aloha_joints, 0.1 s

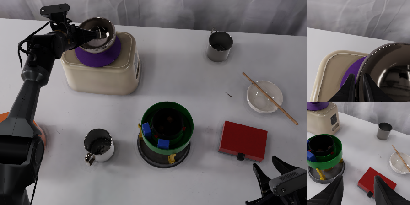R joints 15 36 -53 1 53 -4, 187 -212 335, 79 33 -52, 42 -91 7, 36. L joints -4 119 -108 -7 37 -5, 585 272 212, 72 -6 -70, 7 -98 16, 10. Camera 5 6 981, 43 3 -90, 7 -100 0
[-0.064, 2.078, -1.885, -0.129, 0.649, -0.096, 0.10, 0.261, 0.628, -0.920, 0.021, 0.931, -0.072, 0.36]

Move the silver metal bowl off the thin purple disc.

[-0.062, 2.067, -1.901, -0.120, 0.657, -0.096, 0.00, 0.261, 0.628, -0.920, 0.021, 0.931, -0.072, 0.37]
